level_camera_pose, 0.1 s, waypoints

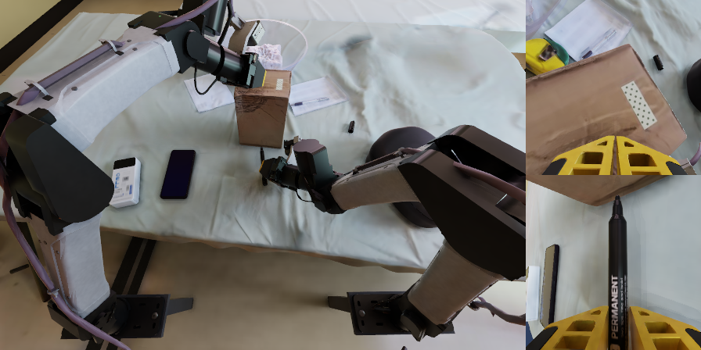R 8 529 313, -68 52 51, 63 77 5, 11. L -7 335 456, 65 63 42, 72 -35 -60, 0. Camera 566, 0 87 48, 100 0 0
R502632328432552551563577505011 L498584364565563542572465440000

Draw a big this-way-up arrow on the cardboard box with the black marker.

R502630329430549551562578510000 L498586364565564541573465441000
